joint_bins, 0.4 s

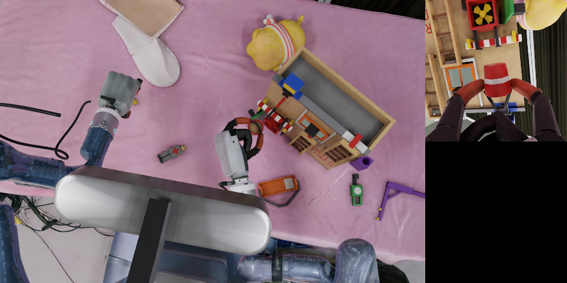R joints 45 -107 15 -99 -62 81 -132, 444 -96 203, 77 -59 -24, 63 76 14, 33, tips 28 103 116, 23 131 140, 4 69 73, -14 77 67, -32 79 67. L joints -71 -78 3 -97 7 63 44, 473 233 114, 3 4 -100, 99 -12 2, 43, tips -17 90 123, -3 127 150, 7 71 81, 25 77 72, 45 80 77. Camera 228 -36 1111, 18 4 -98, 20 -98 0

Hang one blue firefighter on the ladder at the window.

135 133 145 122 154 130 113 0 128 128 128 128 128 128 128 128 128 128 128 128 128 128 128 128 106 140 172 117 117 142 108 128 128 128 128 128 128 128 128 128 128 128 128 128 128 128
